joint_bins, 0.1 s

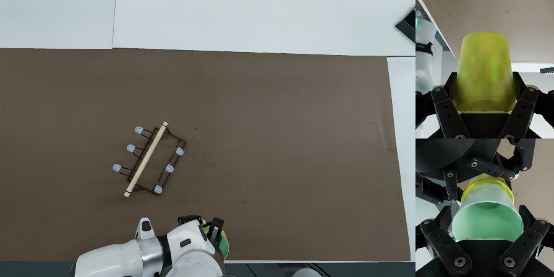R joints 30 -9 24 -115 1 98 -16, 265 -13 246, -5 -15 -99, 95 -32 0, 88. L joints -18 -33 -35 -156 -98 136 -71, 268 -16 191, 6 -82 -57, 100 7 1, 71. Camera 457 13 865, 14 -2 -99, 0 -100 2

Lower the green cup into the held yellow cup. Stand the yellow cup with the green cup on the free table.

128 129 128 136 128 121 128 255 128 128 128 128 128 128 128 91
